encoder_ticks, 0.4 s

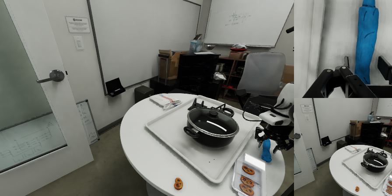R joints -29 51 0 -137 -2 186 -121, 349 -192 19, -2 0 -100, -100 -7 2, 54. Camera 476 533 532, 62 -63 -47, -71 -70 -1
1715,2625,2046,484,2021,4159,667,54

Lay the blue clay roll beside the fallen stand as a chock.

1712,2629,2048,481,2018,4178,665,50
